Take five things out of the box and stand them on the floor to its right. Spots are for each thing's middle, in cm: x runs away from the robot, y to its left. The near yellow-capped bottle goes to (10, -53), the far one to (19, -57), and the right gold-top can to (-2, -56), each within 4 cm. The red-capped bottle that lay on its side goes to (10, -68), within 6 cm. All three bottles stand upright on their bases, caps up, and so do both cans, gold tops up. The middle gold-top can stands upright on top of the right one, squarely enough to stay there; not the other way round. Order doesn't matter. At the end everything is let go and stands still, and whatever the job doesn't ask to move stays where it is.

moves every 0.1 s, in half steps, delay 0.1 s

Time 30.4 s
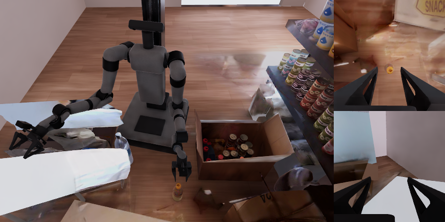C547 R338688362454511412411500546089e405707473 L519761362495579438400495501055e518724471

L580382489473496515500
L586388498473498515500
L603406517473498515500
L611422533473500517500
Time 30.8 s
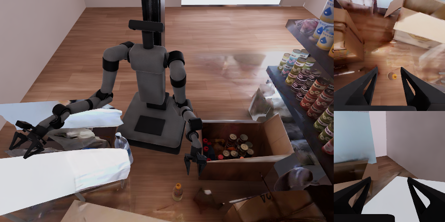C547 R338688362454511412411500546089e405707473 L538735361487562422402481502055e525724475

L615450561476504512500
L609464577479506505500
L604488590487510497495
L601500595494514491495
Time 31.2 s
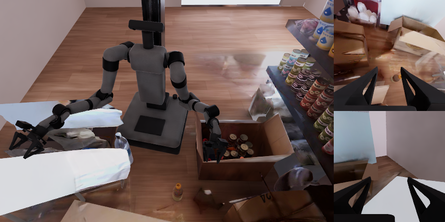C547 R338688362454511412411500546089e405707473 L561726375480548414403476509054e534723487

L600528593503516487500
L600552593508514484500
L592578583514510482500
L590590575518508479500
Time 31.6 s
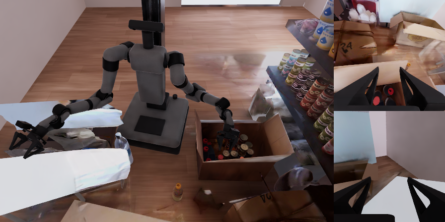C547 R338688362454511412411500546089e405707473 L578732390476551417403484518051e542720501

L581602563522508478500
L575606556524506478500
L558598546522506482500
L551586539521504485500
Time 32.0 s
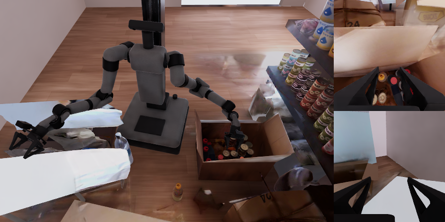C547 R338688362454511412411500546089e405707473 L596755404481566427402495520051e548716508

L539564528517504486500
L532552521514504489500
L521524509506502492500e500504492
L511508504e494508493
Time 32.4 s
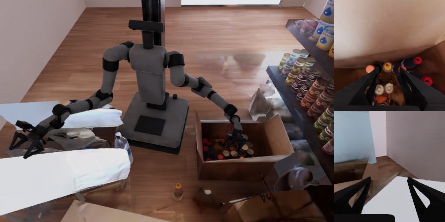C547 R338688362454511412411500546089e405707473 L601765409484574434403499522051e551714508

L501498496
L501496496
L501496496
L503496497
L501496498
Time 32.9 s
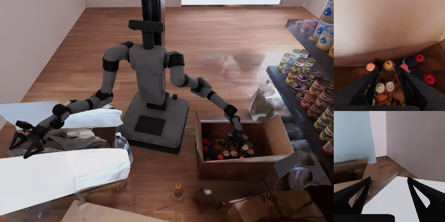C547 R338688362454511412411500546089e405707473 L602766409485574435403499522051e550715507

hold
hold
hold
hold
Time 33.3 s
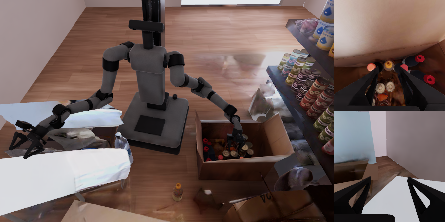C547 R338688362454511412411500546089e405707473 L602766409485574435403500522051e550715506

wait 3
L500528492
L503552485
L498578482
L500582484
L500570484
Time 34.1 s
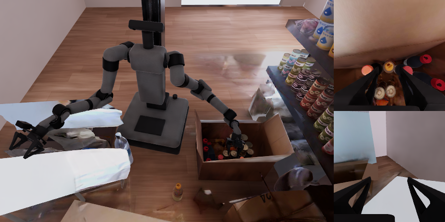C547 R338688362454511412411500546089e405707473 L602778406484574435403500523051e550716502

L499560486
L501544487
L500540492
L502530493
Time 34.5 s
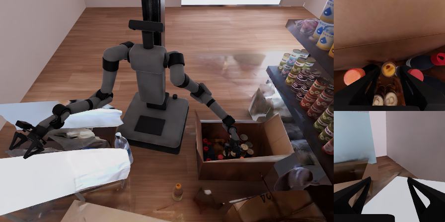C547 R338688362454511412411500546089e405707473 L601788404484574434403499522051e550717496

L503526495
L503514495501500498460
L501508498501500498460
L501502498500500498464
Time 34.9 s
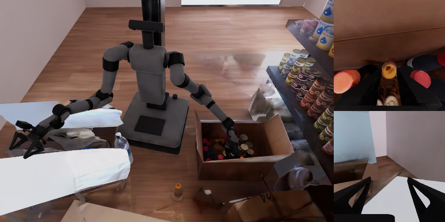C547 R338688362454511412411500546089e405707473 L601791404485574434403499522030e550717494

L501502498500500498471
L502504500500500498471
L502504500500500498471
L502484500
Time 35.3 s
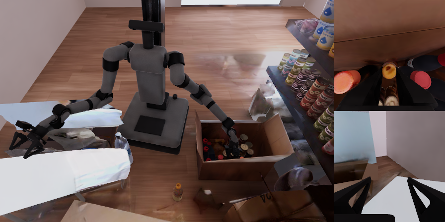C547 R338688362454511412411500546089e405707473 L601791403485574434403500522030e550717494

L502464500
L503436495
L505422495
L500412492
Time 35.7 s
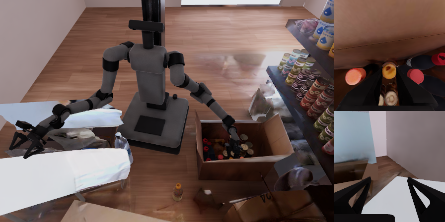C547 R338688362454511412411500546089e405707473 L601782404486575435402501522030e550716499

L497408497
L500396498
L501388496
L495374495
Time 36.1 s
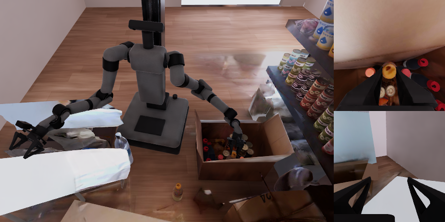C547 R338688362454511412411500546089e405707473 L601763404486575435402500521030e552714504

L489362496500506500490
L484360500500508500490
L480360501498508499490e516484498
L476378502498506499490e511490493
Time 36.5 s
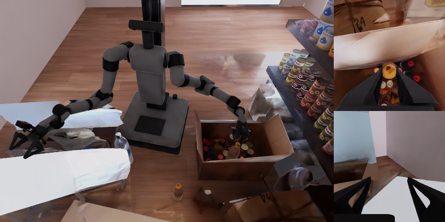C547 R338688362454511412411500546089e405707473 L599736405484575436403500524030e556710506

L477390499
L482410500498504499490
L485422497495506497490
L489458496
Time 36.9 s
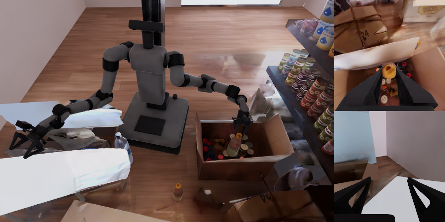C547 R338688362454511412411500546089e405707473 L596718406484575435403501526030e558708505

L491484498
L494494499
L494494499
L494494499
L496494499
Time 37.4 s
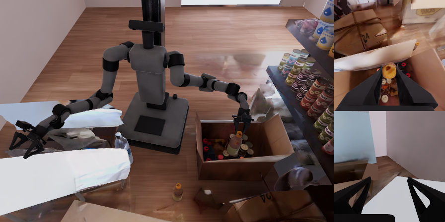C547 R338688362454511412411500546089e405707473 L596717406483574435404501527030e559707505

L498494499
hold
hold
hold
